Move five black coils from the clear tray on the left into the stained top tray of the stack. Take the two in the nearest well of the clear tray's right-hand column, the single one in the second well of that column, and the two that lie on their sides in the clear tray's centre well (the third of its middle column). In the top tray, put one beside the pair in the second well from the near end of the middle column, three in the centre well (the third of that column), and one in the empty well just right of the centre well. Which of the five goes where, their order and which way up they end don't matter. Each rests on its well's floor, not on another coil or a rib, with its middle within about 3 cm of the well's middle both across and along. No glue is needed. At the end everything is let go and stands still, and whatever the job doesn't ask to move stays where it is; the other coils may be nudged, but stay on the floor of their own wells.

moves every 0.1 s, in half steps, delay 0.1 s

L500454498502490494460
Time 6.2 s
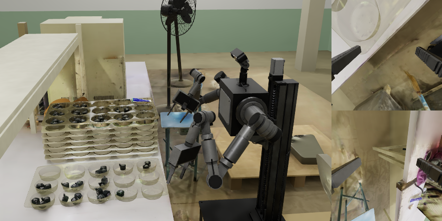C520 R512714812446584498416446495092e549705853 L505710611468595500561521576093e546697591 E500536

R496496504 L496410498505480490460
R496496504 L490392497503480492460e441386487
R498496502 L490394497503480490471e461374459
R498496502 L487396489503478490484
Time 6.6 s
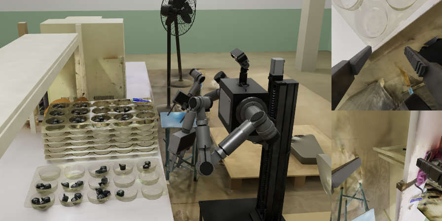C520 R512715812446584498416446495092e549705852 L504693610476597498551515585051e536681592 E500536

R498498502 L483394489505478490494
L483396487505478490500e487382481
L479396486505478490500
L477414482508478501500
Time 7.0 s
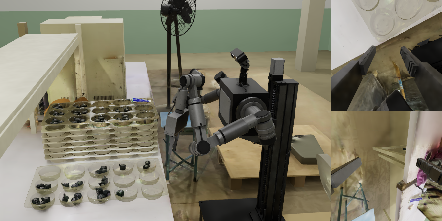C520 R511715812446584497416446495092e550705853 L501671607485599497538508592041e531657589 E500536

R502498502 L485444491502486498500
L494472500499496492500
L489462491504490502500
R500512502 L489460491502490498500
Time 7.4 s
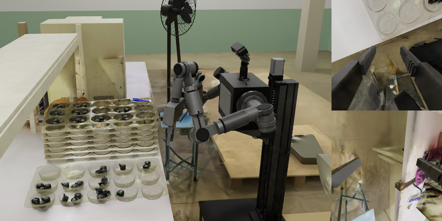C520 R511713812446584497416446496092e560700857 L499660604488599498529506595041e530645591 E500536

R502512502 L496472500499496492500
R502512502 L487460491502490502500
R500514502 L485460491502490498500
R504514502 L494472498501496490500
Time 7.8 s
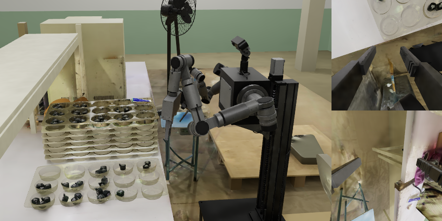C520 R511712811446584497416446496092e571694860 L497653602490599498523505597041e530637593 E500536

R504514502 L487462491502490500500
R502516502 L487460491502490498500
R502516502 L494472498501496492500
R502516502 L485462489502488502500
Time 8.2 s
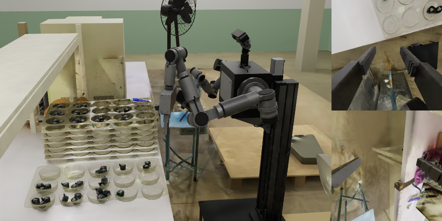C520 R511712811446584497416446496092e582685863 L495646601495600498519503598041e529629595 E500536

R502518502 L485462489502488500500
R504516502 L492472497501496490500e492460527
R504518500 L487460489500490502500e492462527
R502518500 L485462491502488500500
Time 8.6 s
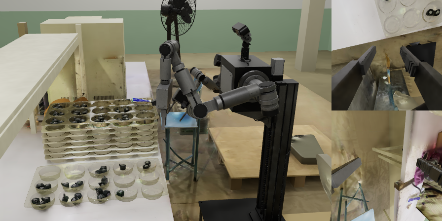C520 R511712811446584497416446496092e590676864 L493639599497600498513502599041e528621598 E500536

R504518502 L488474497503496490500
R504518500 L494486500502500494500
R504518500 L498494500
R502522500
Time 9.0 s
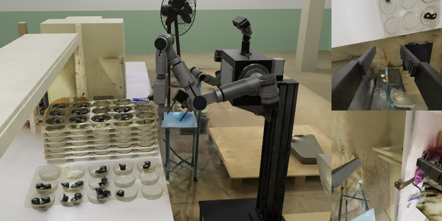C520 R511711812446584497416446496092e595669865 L491635598500600499511501599041e528614599 E500536

R500520502
R500512500
R500506498
R500504500
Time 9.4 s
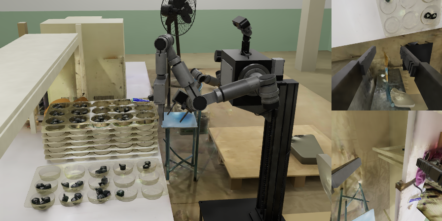C520 R511713812446584497416446496092e597669865 L491635598501600499511501599041e528614599 E500536

hold
hold
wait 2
L502508494502500498500e503506492
L508534477508502499500e512528473
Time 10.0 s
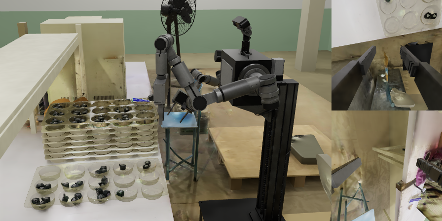C520 R511714812446584497416446496092e597669865 L491635598501600500511500599041e528615598 E500536

L518564455514506499500e526556446
L531588434516506499500e546576423
L548602417516506499500e567586409
L567602405514508503500e590586400
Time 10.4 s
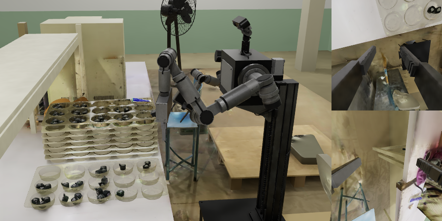C520 R512714812446584498416446496092e598669865 L495650588501599510515490598041e536627586 E500536

L586590398508510505500e612576398
L600572399502512504500e626556401
L605550407494516504500e633534409
L604528419488522503500e630508421
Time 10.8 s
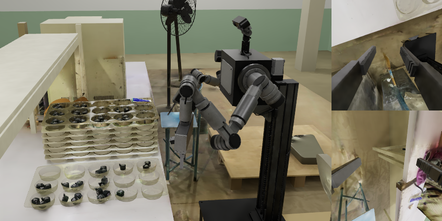C520 R512714812446584498416446496092e598669865 L514668567498599515525486596041e559641565 E500536

L597510437484524501500e619488435
L586496452482524499500e600472447
L569490469484526497500e577464462
L547490484488520495500e552466474
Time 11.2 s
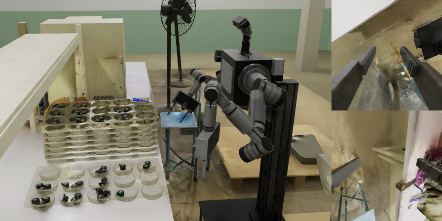C520 R511714812446584497416446496092e597669865 L533669554498600504543497590041e583639551 E500536

L527494494494512496500e527478486
L510498497e510492495
hold
hold
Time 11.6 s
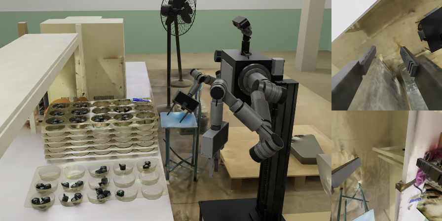C520 R511714812446584497416446495092e597669865 L539668552501600500549500587041e589636548 E500536

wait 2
B503496498
B506492495
B509488493
B511486491
B512485490
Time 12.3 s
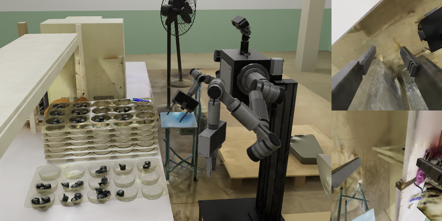C520 R511714814446584498416446496092e597669867 L536668554501600500550500586041e587636550 E500536

B512485490
B512485490
B511485490
B511485490
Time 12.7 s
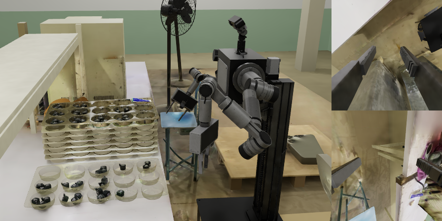C520 R509714820446584499416446498092e596669871 L529668560501600500552500585041e580636555 E500536

B511485490
B511486490
B512486490
B512486490
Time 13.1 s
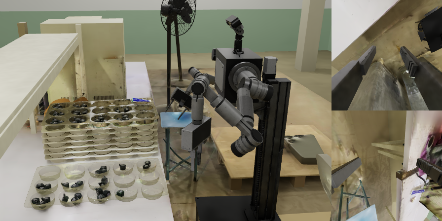C520 R508714826446584500416446500092e596669875 L523668566501600500554500584041e573636559 E500536

B512485490
B511485490
B511485490
B511485490
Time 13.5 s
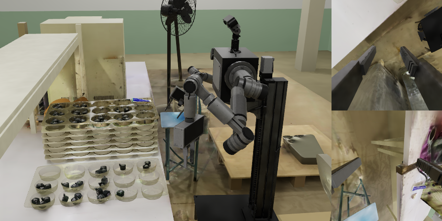C520 R507714832446584501416446501092e596669880 L516668572501600500556500583041e567636564 E500536

B511485490
B512485491
B512486491
B512486490
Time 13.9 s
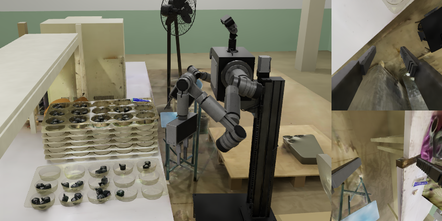C520 R506714838446584502416446503092e597669884 L510668578501600500557500582041e560636569 E500536

B511486490
B511485490
B511485490
B512485490
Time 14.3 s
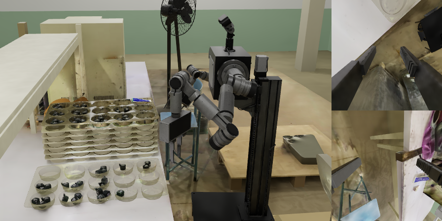C520 R506714844446584503416446505092e597669888 L504668583501600500559500581041e554636574 E500536

B512485490
B512485490
B511485490
B511486490
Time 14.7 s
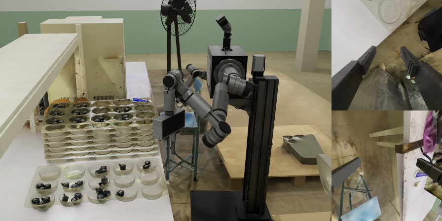C520 R505714851446584504416446507092e597669892 L498668590501600500561500580041e548636579 E500536

B511486490
B511486491
B512486491
B512485490
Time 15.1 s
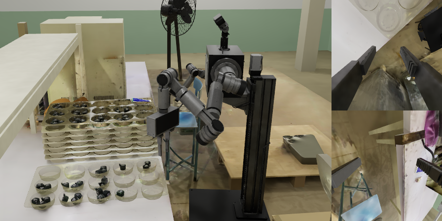C520 R505714857446584506416446508092e597669896 L492668596501600500562500578041e542636584 E500536

B512485490
B512485490
B511485490
B511486490
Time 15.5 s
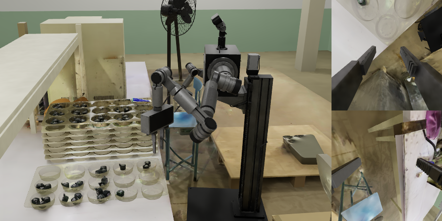C520 R504714863446584507417446510092e598669901 L486668602501600500564500577041e536636590 E500536

B511486490
B512486490
B512485490
B512485491
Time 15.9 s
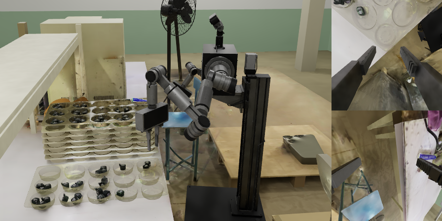C520 R504714869446584508417446512092e598669905 L481668609501600500565500576041e530636595 E500536

B511485490
B511485490
B511486490
B512486490
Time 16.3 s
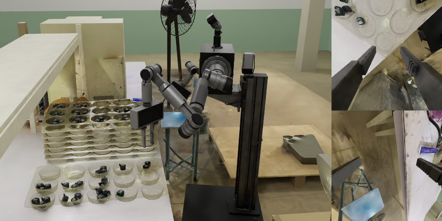C520 R504714875446584509417446514092e599669909 L475668616501600500567500574041e524636601 E500536

B512486490
B512485490
B512485490
B511485490
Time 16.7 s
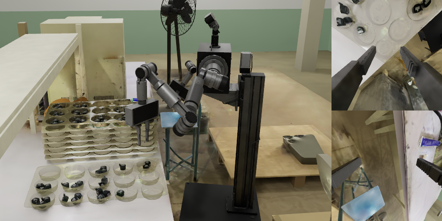C520 R504714881447584510417446515092e599669913 L470668622501600500568500573041e518636607 E500536

B511486490
B511486490
B512486491
B512485490
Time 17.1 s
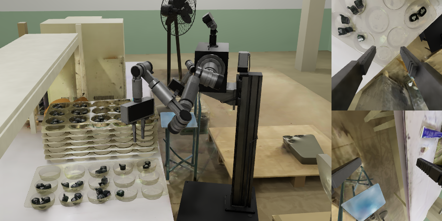C520 R504714887447584511418446517092e600669917 L465668629501600500570500571041e513636613 E500536

B512485490
B512485490
B512486490
B511486490
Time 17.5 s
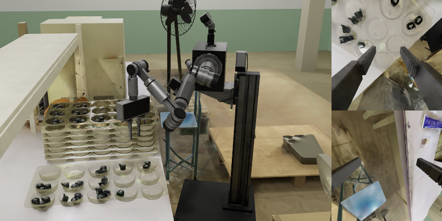C520 R504714893447584512418446519092e601669921 L459668636501600500571500570041e507636619 E500536

B511486490
B511485490
B512485490
B512485491
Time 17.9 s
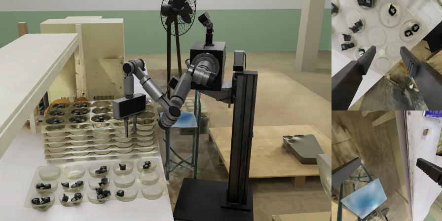C520 R505714899447584513419446520092e602669925 L455668643501600500573500568041e502636625 E500536

B512486490
B512486490
B512486490
B511486490
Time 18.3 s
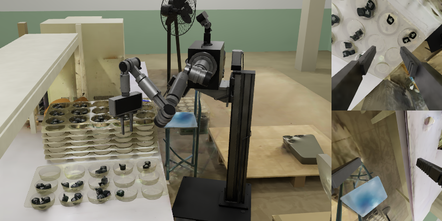C520 R505714906448584514419446522092e603669930 L450668650501600500574500567041e497636631 E500536

B511485490
B511485490
B512485490
B512486490
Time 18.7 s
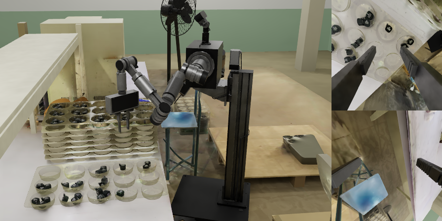C520 R506714912448584516419446524092e604669933 L445668658501600500576500565041e492636637 E500536

B509490493
B506494496
hold
hold
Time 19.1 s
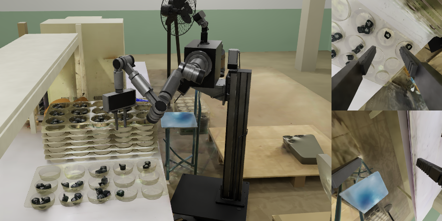C520 R506714916448584516420446525092e605669936 L442668663501600500577500564041e488636642 E500536

hold
hold
E797538
E797538
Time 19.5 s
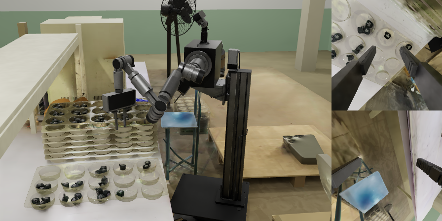C520 R506714916448584516420446525092e605669937 L441668663501600500577500564041e488636642 E506536

E750513
E679501
E608501
E537501
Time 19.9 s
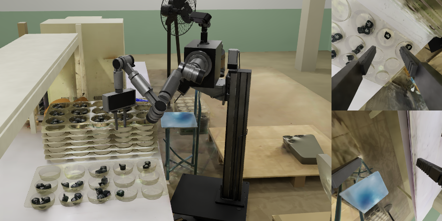C520 R506714916448584516420446525092e605669937 L441668663501600500577500564041e488636642 E553543

E505500
hold
hold
L499508501500502500500e504500498
L492534506500512500500e514506494
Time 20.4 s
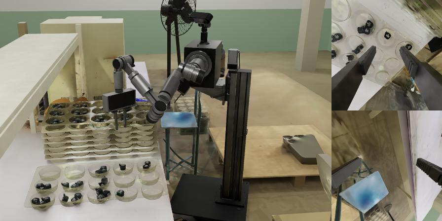C520 R506714916448584516420446525092e605669937 L441669664501600500577500564041e488636642 E559543

L487568507501524499500e528510488
L487598505501532499500e539512482
L494616500500538500500e546510480
L503624494499542499500e549506480
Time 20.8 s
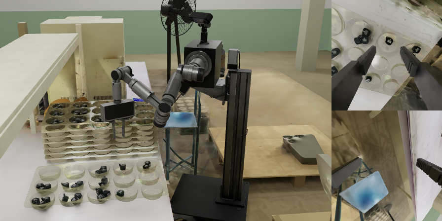C520 R506714916448584516420446525092e605669937 L438685665500600501589500546041e494638639 E559543

L511622491499542499500e545502482
L518604490497538500500e539498485
L522584491499532499500e529494486
L515548492499518499500e515494492
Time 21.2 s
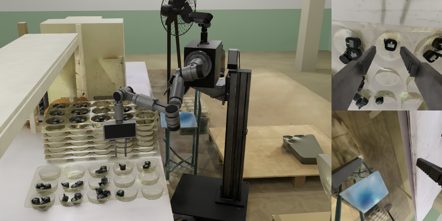C520 R506714916448584516420446525092e605669937 L440709664500600500599500517041e503638636 E559543

L507516496e506498497
hold
hold
hold
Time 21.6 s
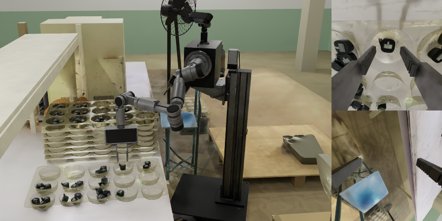C520 R506714916448584516420446525092e605669937 L442713663500600500599500512041e505638635 E559543

hold
L500506497
L501514496
L501510499
L500508500
L500510500
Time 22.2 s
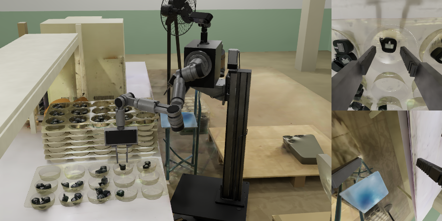C520 R506714916448584516420446525092e605669937 L441715663500600499599500512041e505638635 E559543

L500510500
L500510500
L500510500
L500508500
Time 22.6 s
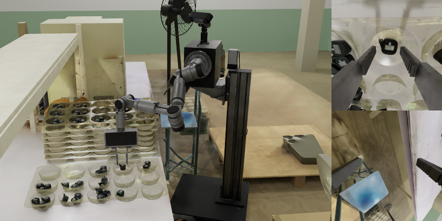C520 R506714916448584516420446525092e605669937 L441717663500600499599500512041e505639635 E559543

L500506500
L500506500
L500506500
L500504500
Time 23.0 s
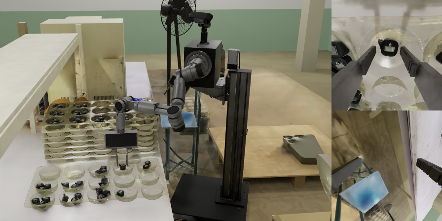C520 R506714916448584516420446525092e605669937 L441719663500600499599500512041e505640635 E559543

L500502500
L500504500
L500504500
L500504500
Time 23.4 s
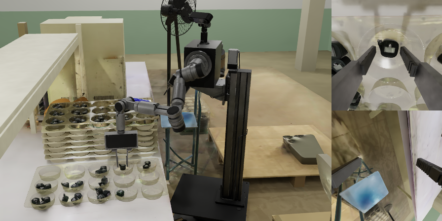C520 R506714916448584516420446525092e605669937 L441720663500600499599500512041e505640635 E559543

L500504500
hold
L500502500
L500504500
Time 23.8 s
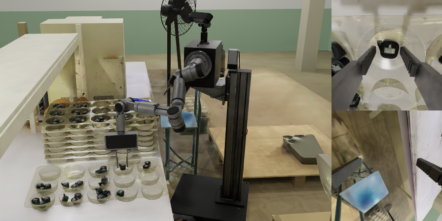C520 R506714916448584516420446525092e605669937 L441721663500600499599500512041e506640635 E559543

L500504500
L500504500
hold
hold
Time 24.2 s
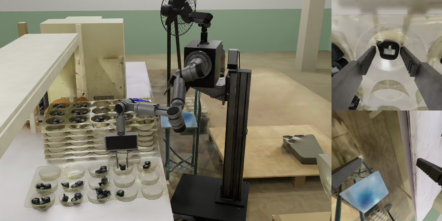C520 R506714916448584516420446525092e605669937 L441722663500600499599500512041e506640636 E559543

hold
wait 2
L500498500500500500460
L500498500500500500460
L500500500500500500471
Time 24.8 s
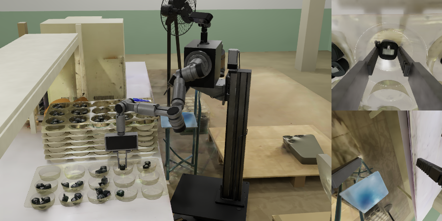C520 R506714916448584516420446525092e605669937 L441722663500600499599500512030e506640635 E559543

L500500500500500500472
L500498500500500500472
L500498500500500500472
L499450501
L500402500
L497388500500506500490
L499388501500512500490
